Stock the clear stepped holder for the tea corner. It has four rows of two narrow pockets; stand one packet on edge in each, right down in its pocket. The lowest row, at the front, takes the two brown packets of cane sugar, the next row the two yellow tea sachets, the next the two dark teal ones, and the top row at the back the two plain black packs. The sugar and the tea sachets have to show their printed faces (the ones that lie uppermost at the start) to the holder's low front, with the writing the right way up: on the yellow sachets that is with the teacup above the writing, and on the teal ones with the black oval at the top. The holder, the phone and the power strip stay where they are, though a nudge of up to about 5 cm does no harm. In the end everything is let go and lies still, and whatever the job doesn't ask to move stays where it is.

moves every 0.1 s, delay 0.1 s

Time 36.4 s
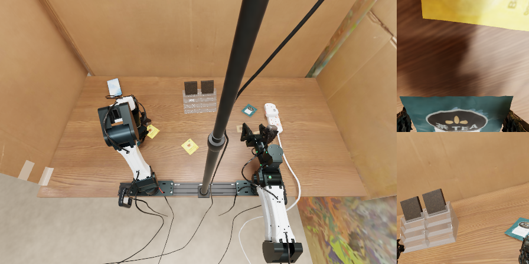C562 R563676356483499599592536516086 L417720357489597477586498450067

L538483538521496500500
L551476550528494500500
L560470555532492499500
L561468557533489498500
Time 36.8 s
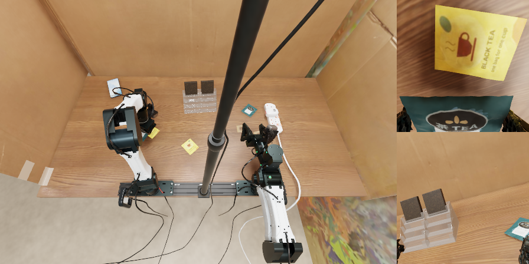C562 R563676356483499599592536516086 L432712374487599507586514452067

L560469556533486496500
L559469556533484495500
L557472556531483493500
L554475555530482493500
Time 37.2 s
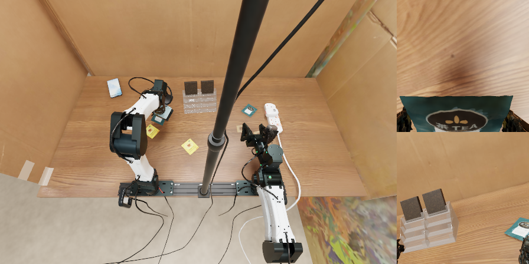C562 R563676356483499599592536516086 L452704392492592539590523464067

L552475557531481491500
L551480556530481490500
L549485554528482489500
L546487553527482488500
